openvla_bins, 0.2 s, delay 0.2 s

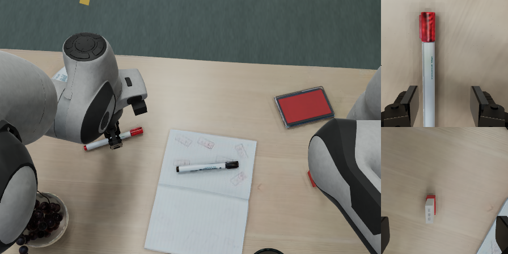R 274 69 847, 0 43 90, -97 22 -11, 85. L -176 14 1064, -1 45 89, 35 84 -41, 43. Camera 1037, 0 -44 -90

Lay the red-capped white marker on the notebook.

128 128 128 128 128 128 255 127 128 129 128 128 128 130
